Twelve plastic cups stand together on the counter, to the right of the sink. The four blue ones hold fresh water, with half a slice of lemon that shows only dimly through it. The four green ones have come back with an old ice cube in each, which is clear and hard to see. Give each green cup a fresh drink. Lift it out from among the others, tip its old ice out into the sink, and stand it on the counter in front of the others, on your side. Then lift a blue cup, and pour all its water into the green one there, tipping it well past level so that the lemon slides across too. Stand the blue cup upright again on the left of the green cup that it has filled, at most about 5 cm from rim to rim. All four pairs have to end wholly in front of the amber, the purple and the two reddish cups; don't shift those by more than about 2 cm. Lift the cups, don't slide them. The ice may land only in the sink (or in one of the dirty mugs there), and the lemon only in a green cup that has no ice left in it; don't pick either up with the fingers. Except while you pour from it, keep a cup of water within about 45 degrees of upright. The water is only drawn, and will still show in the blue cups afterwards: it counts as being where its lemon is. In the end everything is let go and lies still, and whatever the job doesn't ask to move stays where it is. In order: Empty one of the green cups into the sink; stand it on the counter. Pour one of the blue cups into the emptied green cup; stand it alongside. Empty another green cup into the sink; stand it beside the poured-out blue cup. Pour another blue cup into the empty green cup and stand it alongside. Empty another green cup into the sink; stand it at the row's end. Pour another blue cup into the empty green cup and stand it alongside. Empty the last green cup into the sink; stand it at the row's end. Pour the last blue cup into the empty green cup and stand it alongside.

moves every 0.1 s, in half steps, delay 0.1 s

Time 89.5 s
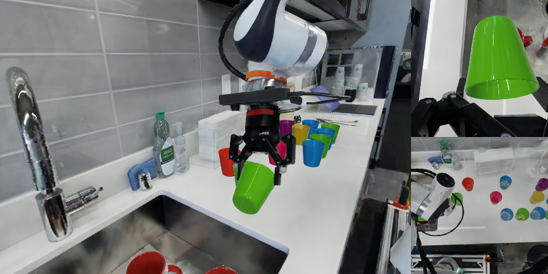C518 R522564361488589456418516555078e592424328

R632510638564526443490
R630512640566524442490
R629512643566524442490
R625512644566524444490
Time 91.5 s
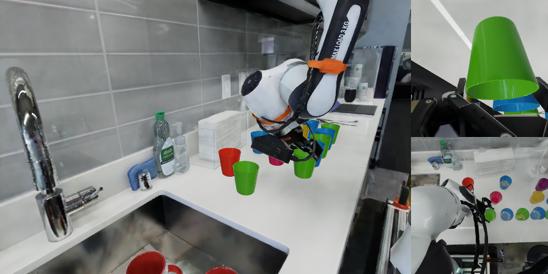C518 R576577425561573532452502588078e578430354

R507502513505500497490
R506502509505500497514
R503502505503500497511
R500502502502500500511
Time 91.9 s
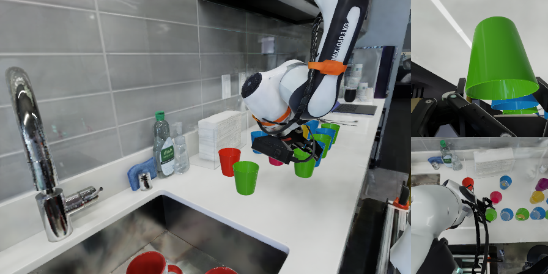C518 R576577426561571533452501588078e578431355

R500502500500500500505
hold
R498496500
R498494500
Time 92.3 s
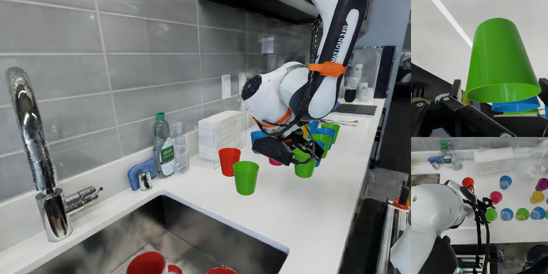C518 R577578426562571533452501588088e578431356

R498496500
R500496500
R502496500
R501496498
R501496498
R501496498
R501496498
R501496498
R497480497
R492462494
R486440493500496500500
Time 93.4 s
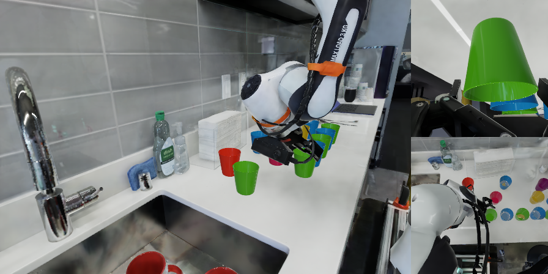C518 R576577427562571534452500588088e578431355

R481424490
R472420505498482500500
R466422519498472499500
R453440549496454499500
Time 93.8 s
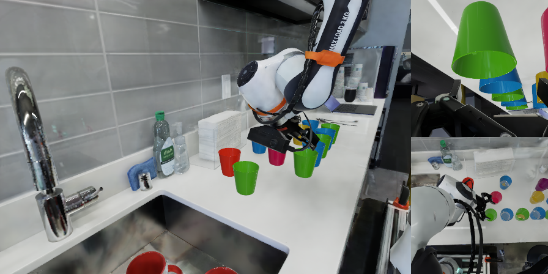C518 R572567430560570538448499585088e580428348

R440458573496438501500
R429482601495426503500
R425498620494420501500
R428514630492424502500
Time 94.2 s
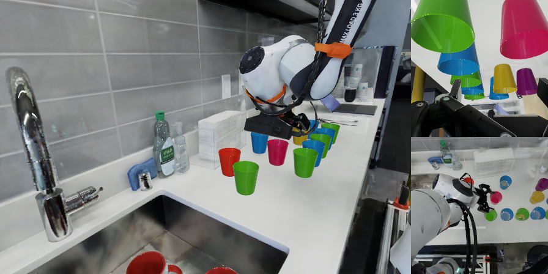C518 R565559439550569553428499569088e581427343

R424530631492428502500
R428548621490436501500
R429558611490444501500
R437562594490454501500
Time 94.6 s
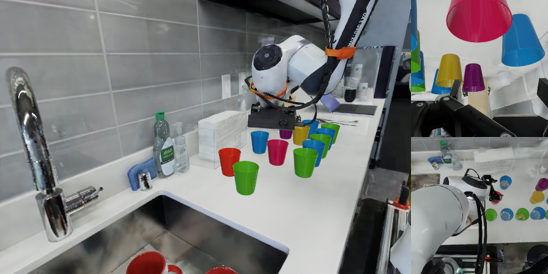C518 R554558459525568569406500535088e582429352

R442560581490462502500
R458550554490474502500
R472540530490484502500
R483530513490490502500
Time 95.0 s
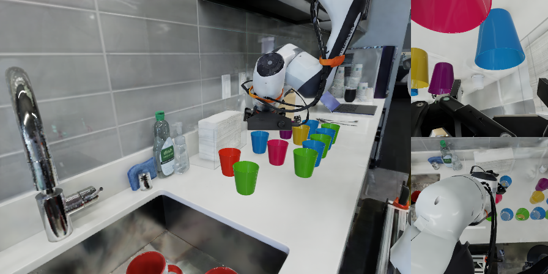C518 R548562470515568572402501519088e582434362

R486524503492492502500
R490520501493494504500
R491520498493494504500
R494518500494496501500
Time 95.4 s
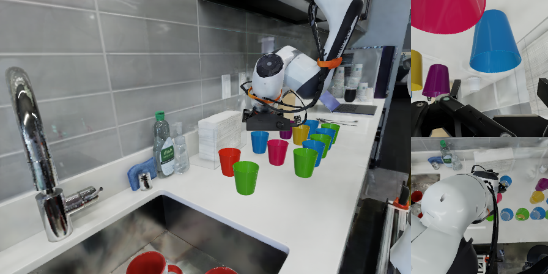C518 R547564471513569571401500517088e581435365

R496514501
R496508501
R496504499
R496500499
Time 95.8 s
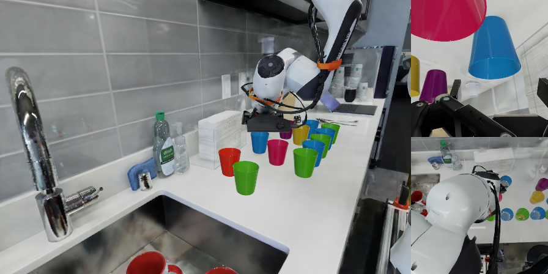C518 R547566471511571570401500516088e581436366

R498496499
R498496499
hold
hold
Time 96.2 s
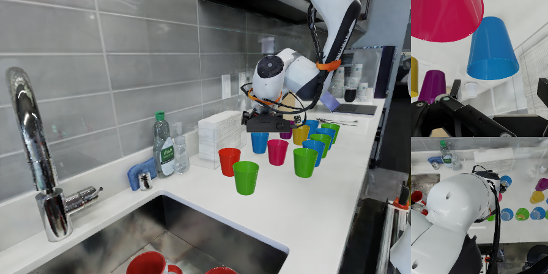C518 R546566472511571569401500515088e581436367

hold
R502496500
R502496500
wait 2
R497510505
R495524512
R497542519
R501558529
R505562538
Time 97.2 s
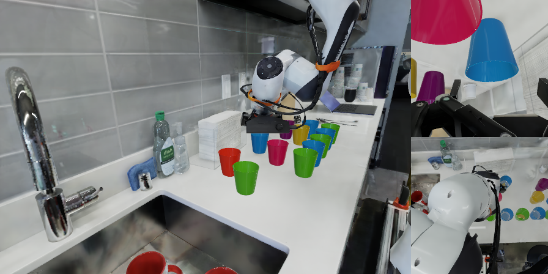C518 R546567472511571569401501515088e581437367

R507558544
R506544548
R506534550
R509524543
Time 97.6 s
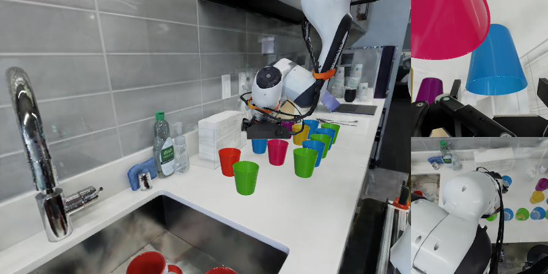C518 R547574477511571569401502514088e580441374

R509518537
R508516525
R506514517
R502514510
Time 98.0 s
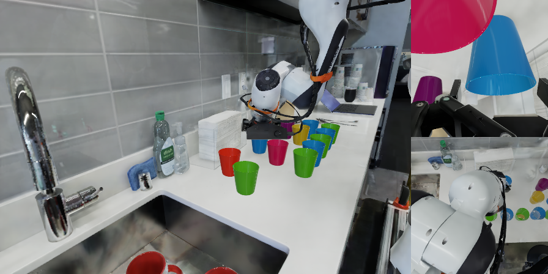C518 R548575481512571570401502515088e580444377

R501512506
R501512506
R501512506
R501510504
R499508502
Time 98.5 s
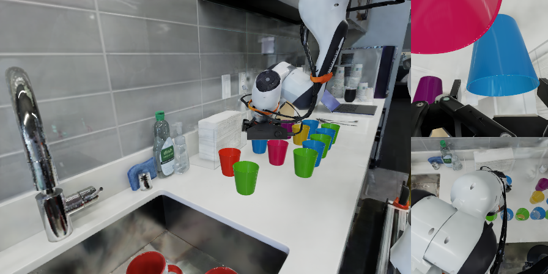C518 R548576482512571570401502515088e580444378

R498504500500500502460
R496500501500500502460
R498498500500500502460
R500498500500500500460
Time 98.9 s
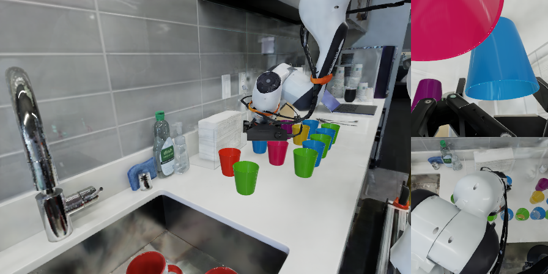C518 R548577482511571570401500515078e581445379

R500478500500500500460
R500456500500500500460
R500422498
R501392496
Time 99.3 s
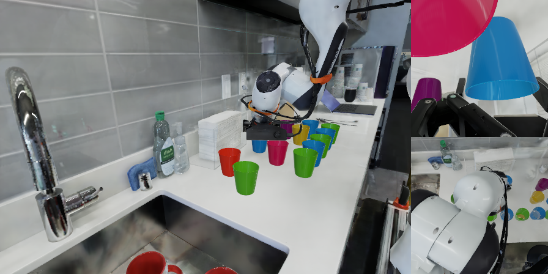C518 R548576483511571570401500516078e581444378

R507370480496504499490
R515360461493508498490
R530378422485518500490
R538398389478526502490
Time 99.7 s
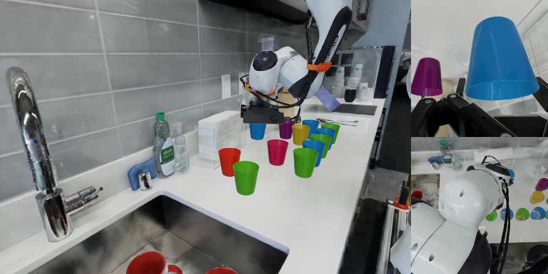C518 R547560484512572569402498520078e582438370

R549430349469538502490
R556452321464548503490
R564472296459556500490
R567480285455558501490
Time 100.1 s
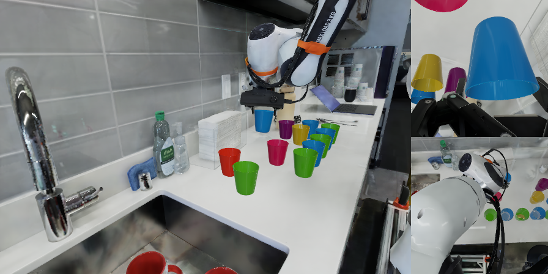C518 R551551469521582554408497540078e584430355

R566484279453560504490
R564484282454560505490
R559484293458558504490
R552486305460554506490
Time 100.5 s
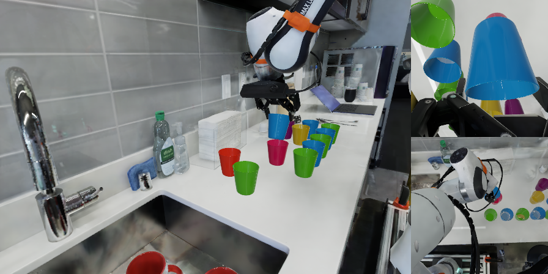C518 R559551441532592525426507567078e584426338

R542486331465546507490
R534488351469538508490
R522488393477524508490
R513490429485512506490
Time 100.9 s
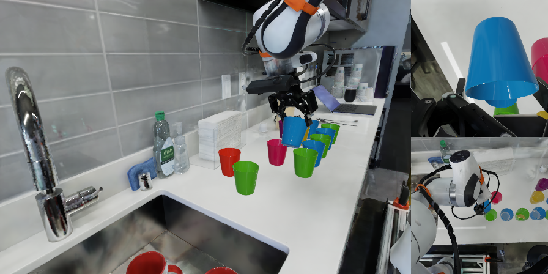C518 R564550420533594502445518582078e586424328

R507492453491504504490
R503492462493502504490
R501492465493502504490
R500492467493502506490
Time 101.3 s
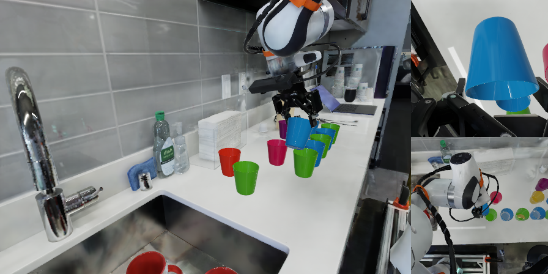C518 R566550417533594498448520583078e587424325

R499492473495500505490
R501492481
R501494489
R501498496
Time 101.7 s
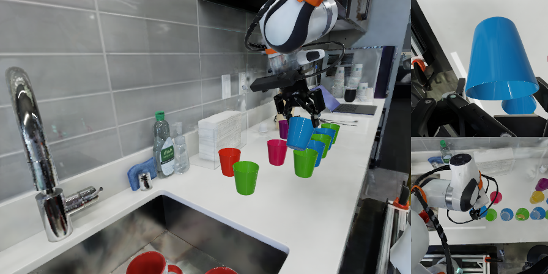C518 R566549413531595496448520583078e588424322

hold
R500504502
R499504504
R499504504
R499502504
R499502504
R499502504
R499502504
R499502504
R499508504489500507490
R497512505481500513490
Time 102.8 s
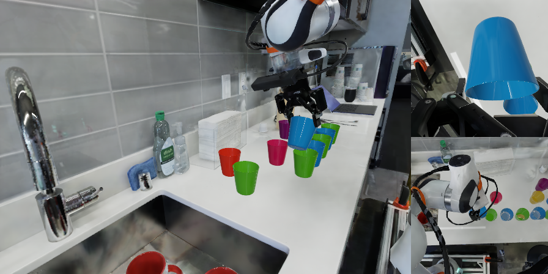C518 R566549412530595496448520583078e589424321

R500516508469500522490
R499520513462500528490
R500524516453500535490
R501530520448500538490
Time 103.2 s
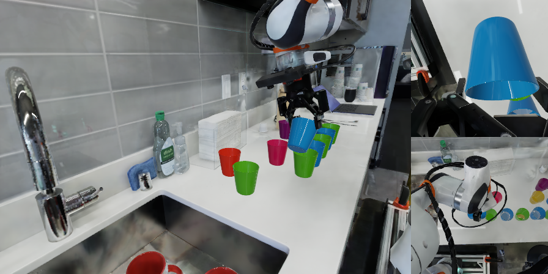C518 R566551411521597485445524580078e589424325

R504536524444500541490
R507542527442500541490
R508544531442500541490
R508544531442500541490
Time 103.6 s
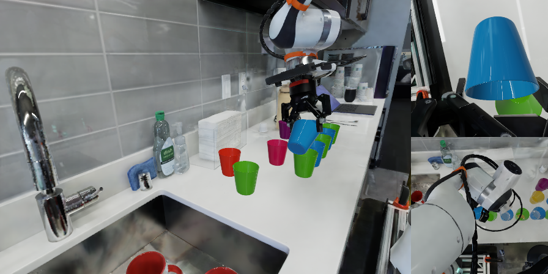C518 R567556412498590457438533571078e588427343

R506538533442498541490
R506532533442498541490
R506522533444500541490
R508514533448500538490
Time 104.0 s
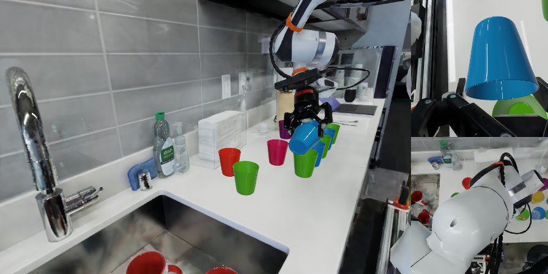C518 R568560413480572434429537561078e588435365

R508508531451500535490
R507504529453500533490
R507500527456500532490
R507500527456500532490
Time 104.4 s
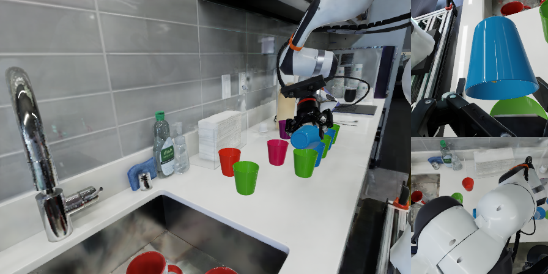C518 R569561415469549419422536552078e590447382

R506500525460500529490
R506502525461500526490
R506504523468500520490
R505504521473500517490
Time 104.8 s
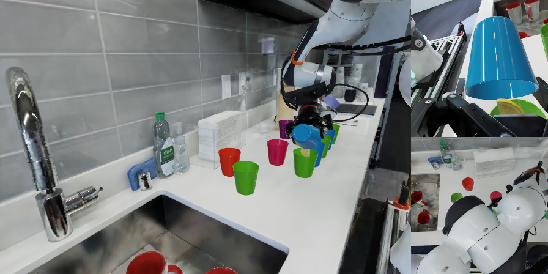C518 R570560417463530412418533546078e594459392

R505502519480500511490
R504498516487500507490
R501498512496500499490
R500496508502500493490
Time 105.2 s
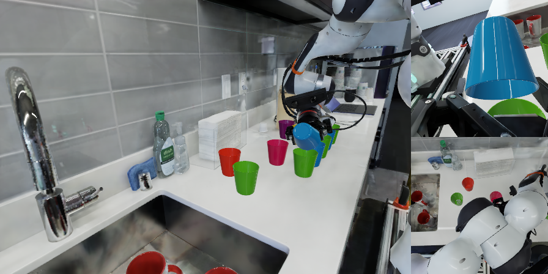C518 R571561418461518410415530543078e596468397

R499496502513500484490
R495498497523500476490
R493498487540500461490
R489496474551500448490
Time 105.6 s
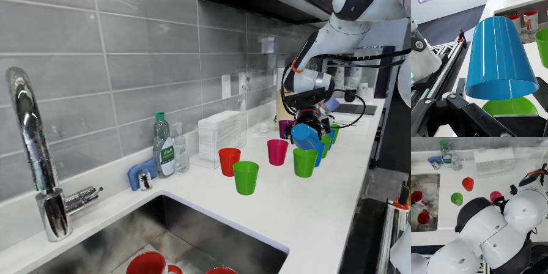C518 R570562421461525411416530545078e595465395

R487492458561500439490
R488486445568500433490
R489486433573502430490
R489486424578502427490
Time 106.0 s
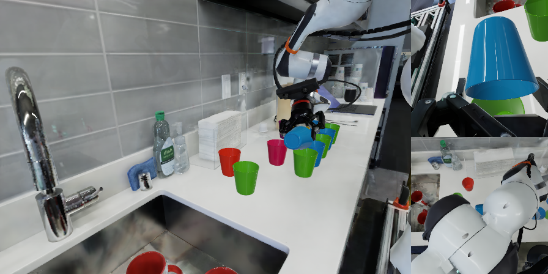C518 R566564421471558423424535555078e590448381

R491490422581504428490
R492492421583504427490
R496496429585504429490
R499500438588504430490
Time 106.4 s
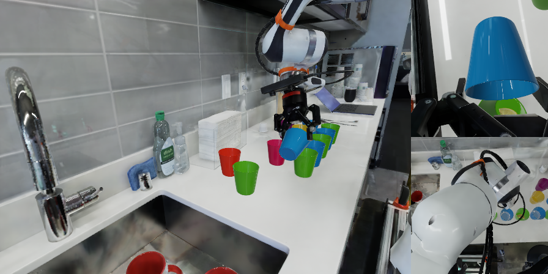C518 R562563415497587451436536568078e585430355

R502504452589504434490
R503508464590504438490
R506512476588502441490
R504514483587502443490
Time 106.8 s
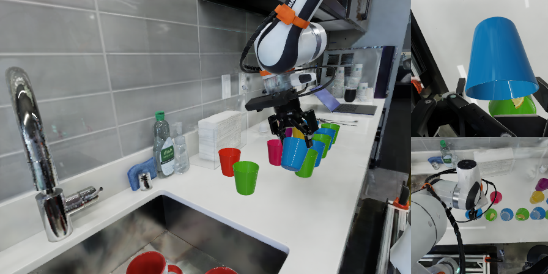C518 R561564409532594490447526580078e584425336

R500522492578500451490
R496530499570500460490
R499542502554500470490
R498550507540502478490
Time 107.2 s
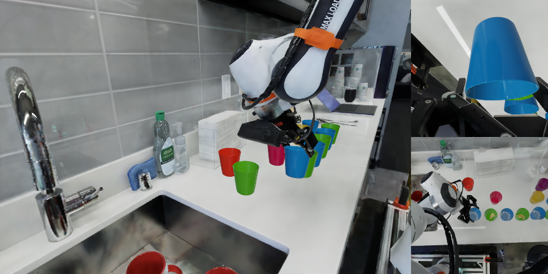C518 R562567407556579524451509587078e580425334

R497554511524502488490
R491552515513500495490
R487542516508500498490
R487532516506500500490
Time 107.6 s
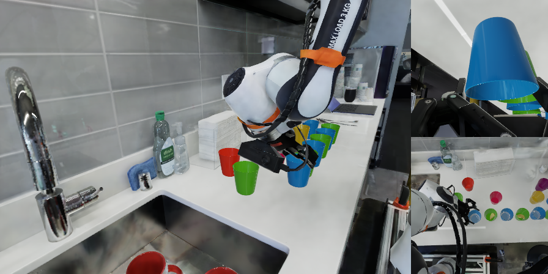C518 R563574406562572532451503587078e576428344

R489520515506500500490
R491512513506500500490
R493506512506498500490
R492504510506498500490
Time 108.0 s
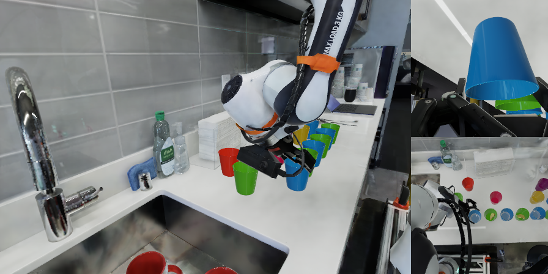C518 R563577407562572532452503588078e575429349

R492504508506498500490
R492504508506498500490
R493504506504498501514
R495504503502500501510
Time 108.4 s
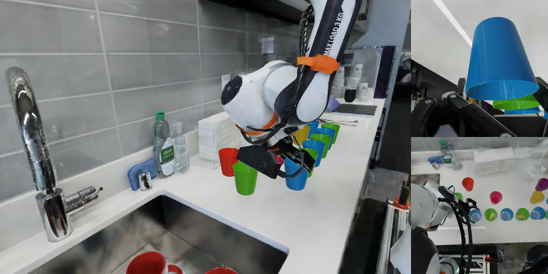C518 R563577408562571533452501588078e575430349

R494504500500500502510
R496504499
hold
hold
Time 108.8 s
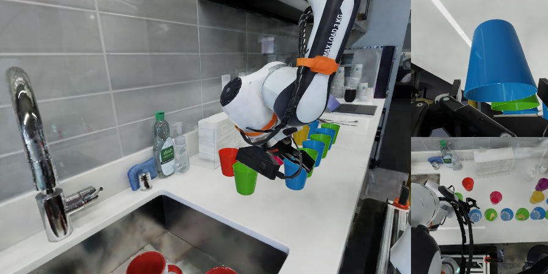C518 R562577408562571534452500588088e574430350

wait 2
R495482497
R492466494
R481446488500496500500
R473428484500492500500
R455420478500476498500
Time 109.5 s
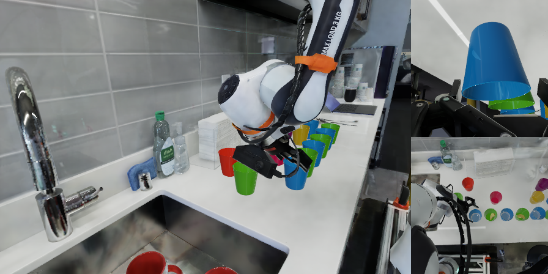C518 R559575408561572535451499587088e574429348

R441418472499464496500
R424434459499448496500
R410450453499436496500
R400472449500430498500
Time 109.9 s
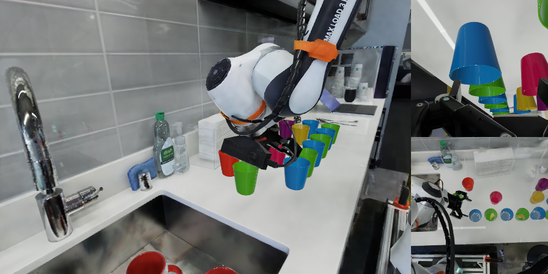C518 R547567406554571546436499577088e575427338

R393484453500426498500
R399494460500430498500
R406500462498438499500
R420504469497448497500
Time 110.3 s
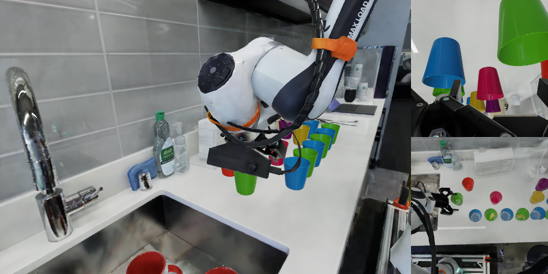C518 R529565399535570562413499550088e575426331

R431506472497456497500
R458508480495470497500
R478508487495482497500
R490506492495490497500
